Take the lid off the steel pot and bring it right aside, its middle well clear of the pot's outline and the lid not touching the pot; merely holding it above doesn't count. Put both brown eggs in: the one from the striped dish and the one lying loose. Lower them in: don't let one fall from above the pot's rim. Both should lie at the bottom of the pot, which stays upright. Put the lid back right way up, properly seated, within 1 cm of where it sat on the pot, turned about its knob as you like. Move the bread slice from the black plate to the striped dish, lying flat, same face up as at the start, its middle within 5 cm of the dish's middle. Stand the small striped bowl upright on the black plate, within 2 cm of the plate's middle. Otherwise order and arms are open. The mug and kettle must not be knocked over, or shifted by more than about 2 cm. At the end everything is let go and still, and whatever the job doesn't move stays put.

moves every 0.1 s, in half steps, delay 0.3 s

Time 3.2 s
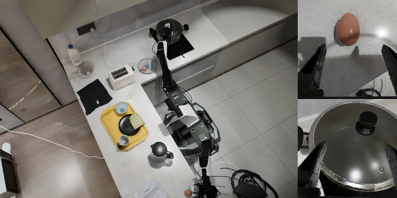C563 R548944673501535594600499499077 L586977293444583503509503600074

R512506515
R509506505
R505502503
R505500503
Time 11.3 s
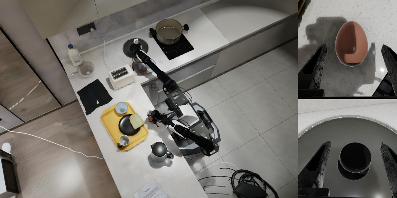C563 R465979649475538589596499527068 L509985445454581537550489586073

R529440421475458483500 L572458389509482500500
R538464421474454480500 L586470391508476502500
R546476422476454481500 L591476391505472503500
R551482421475454483500 L591478391504470504500
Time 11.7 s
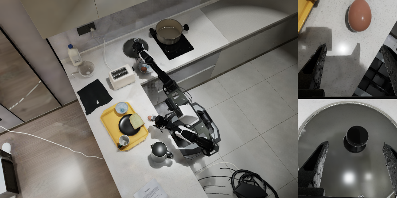C563 R468972636461556573586494551072 L519976430453578541545481587073

R553486417474454485500 L587480390504468506500
R554482411475452487500 L583480385504468509500
R555480405473452491500 L579480383505468512500
R552482398475450496500 L567480390503466513500
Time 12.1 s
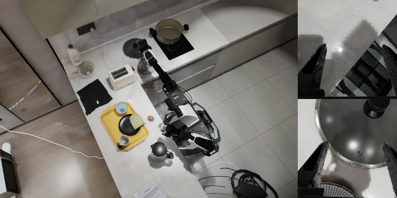C563 R477971619448575542560496580072 L537971409443575535528478594073

R551488391476450499500 L553480395497464514500
R548510401476458499500 L532484420496470512500
R544526417477462497500 L517488439494476508500
R534536446479474496500 L505494469496488504500
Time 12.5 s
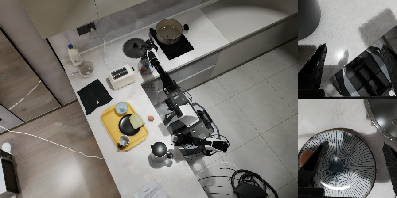C563 R488969596443582505522509597072 L550967388431568523509476597073

R526536466481486497500 L501500489
R514522485489492499500
R506512496494500499500
R503504504
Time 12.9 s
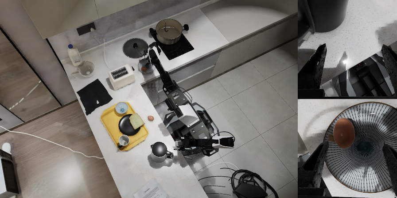C563 R494973583445582484499519598072 L552966380426566514499479598073

hold
hold
hold
hold
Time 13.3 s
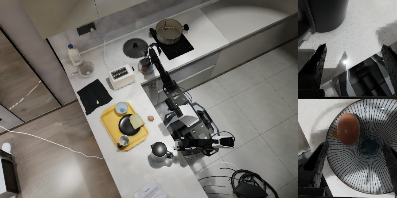C563 R495974583446582481500522598072 L552966380426566514499479598073

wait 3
R491518491496498498500
R480536483493494496500
R472550472489488495500
R470554471487488495500
R473548473488490496500
R476544477489492495500
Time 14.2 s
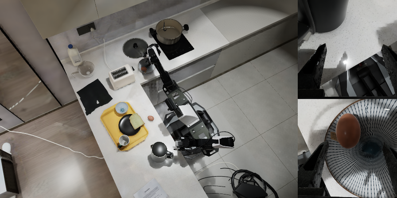C563 R492980581448582477497525597072 L552966380426566514499479598073

R486526484495494497460
R495512493498496499460
R500502496498500499460
R499500497500500500460
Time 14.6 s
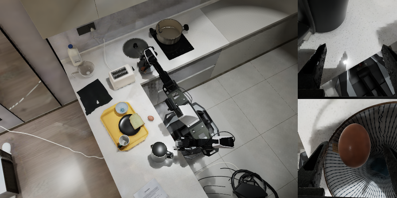C563 R488987577452582470492531595057 L552966380426566514499479598073

R498500499500500500460
R499500497500500500460
R502476501
R507452504
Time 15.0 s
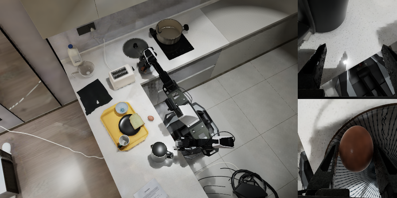C563 R488988577452582469492531595043 L552966380426566514499479598073

R516430530504508502490
R524420550508518502490
R541434588513536500490
R556452616519548498490
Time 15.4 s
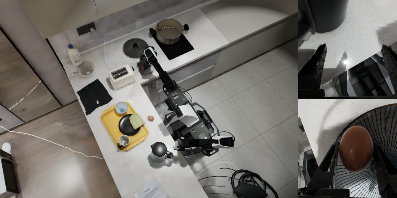C563 R490981577451582469494533594043 L552966380426566514499479598073

R565456629521552497490
R566454627521552497490
R566450626523552498490
R567448624524550497490
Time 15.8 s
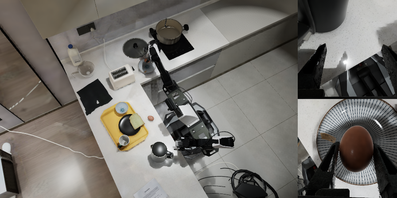C563 R501969600447585496528522593043 L552966380426566514499479598073

R568446622524548497490
R570446623525548499490
R573450622524550501490
R575454621522550500490
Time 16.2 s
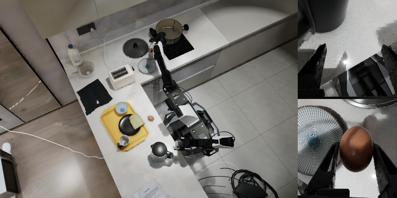C563 R512960621452585524558509581043 L552966380426566514499479598073

R575464621522550500490
R578474625521550502490
R578496625519550503490
R582512627519550503490
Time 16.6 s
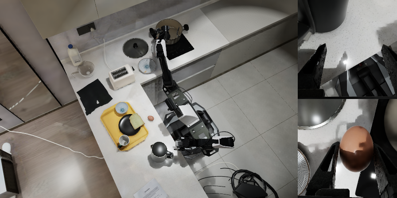C563 R526950645467579552584499555043 L552966380426566514499479598073

R580540621517550502490
R577558618514550503490
R569584607512546504490
R563602601513542502490
